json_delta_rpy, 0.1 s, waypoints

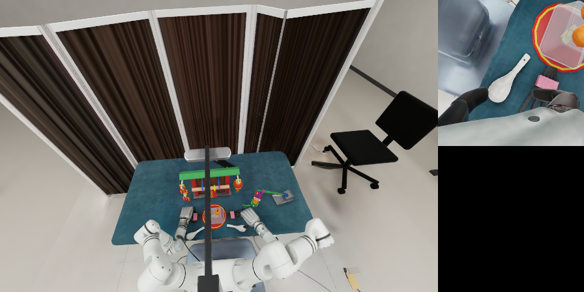R 281 -155 130, -3 42 -91, 91 38 15, 55, tips 0 94 122, -9 138 139, -14 82 80, -29 82 69, -48 84 66. L 383 165 15, 0 -50 -87, 100 1 0, 64, tips -2 84 124, 12 138 140, 14 82 76, 29 81 63, 47 85 58. Camera -106 -20 1255, 69 -2 -73, -7 -100 -4

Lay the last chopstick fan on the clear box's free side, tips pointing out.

{"right": {"position": {"x": -30.5, "y": -28.9, "z": 11.8}, "rotation": {"roll": 0.8, "pitch": -7.6, "yaw": -8.9}, "grip": 0.62, "thumb": {"thumb_x": 0.2, "thumb_y": 1.6, "thumb_z": -1.6}}, "left": {"position": {"x": 0.8, "y": 26.4, "z": 52.1}, "rotation": {"roll": 0.4, "pitch": -0.1, "yaw": 0.0}, "grip": 0.73, "thumb": {"thumb_x": -0.1, "thumb_y": 1.1, "thumb_z": -0.8}, "index": {"index_x": 0.0, "index_y": -0.1, "index_z": 0.0}, "middle": {"middle_x": -0.1, "middle_y": 0.0, "middle_z": -0.1}}}
